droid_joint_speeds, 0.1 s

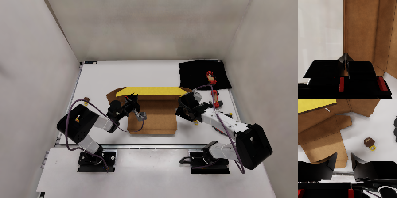R joints 32 69 38 -29 14 50, 241 -175 82, 56 5 -83, -30 -92 -26, 46. L joints -32 91 18 68 12 87, 336 89 159, 71 -70 -7, -10 0 -100, 2. Camera -209 2 946, 54 2 -84, 1 -100 -2

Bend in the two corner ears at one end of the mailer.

[-0.19, -0.38, -0.31, 0.42, -0.12, -0.72, 0.56, 0.00, 0.00, 0.00, 0.00, 0.00, 0.00, 1.00]
